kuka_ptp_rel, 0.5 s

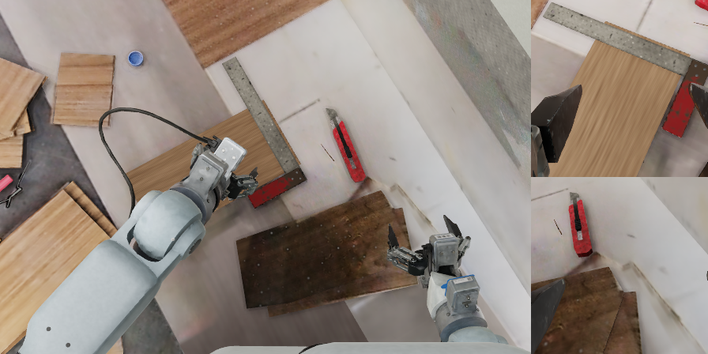R joints -105 75 23 100 9 -1 0, 290 -201 112, 79 14 -60, 16 -99 -1, 101. L joints 69 -51 3 -108 -29 43 -7, 394 126 161, 52 -28 -81, -55 -83 -6, 77. Camera 125 73 1330, 20 0 -98, 1 -100 0

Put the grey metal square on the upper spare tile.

L: PTP_REL {A1 -42.96, A2 -6.01, A3 49.84, A4 13.65, A5 -23.29, A6 -0.16, A7 0.09}
L: GRIP(57.4)
